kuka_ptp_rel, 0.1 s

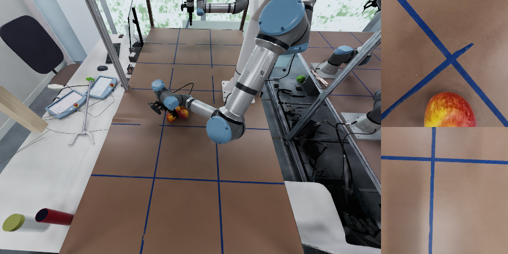R joints 90 -97 97 -91 131 -2, 430 -844 209, -3 -5 -100, 3 -100 5, 88. L joints -51 -117 -82 -107 -134 -101, 549 331 73, -11 -13 -99, 76 -66 0, 87. Camera 370 1104 1006, 2 -57 -82, -100 -3 0

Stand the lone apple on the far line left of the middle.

L: PTP_REL {A1 0.23, A2 -0.14, A3 0.75, A4 -0.77, A5 0.14, A6 -0.25}
L: GRIP(87.1)
